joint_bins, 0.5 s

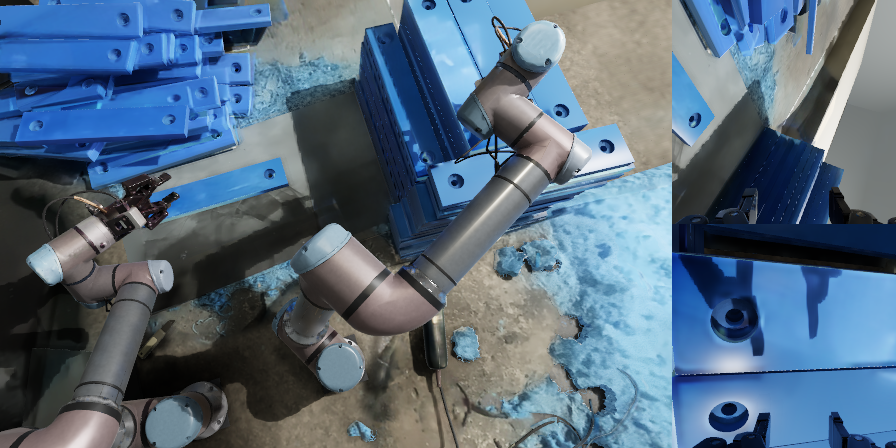R joints 29 -72 59 -103 -87 29, 474 -773 459, 26 -37 -89, 96 6 26, 47. L joints 79 -89 124 -187 -133 93, 526 57 356, 50 -80 -33, 42 -11 90, 56. Camera 58 -217 1265, 27 -8 -96, -30 -95 0

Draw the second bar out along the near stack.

103 170 78 131 109 105 133 128 128 128 128 128 128 162
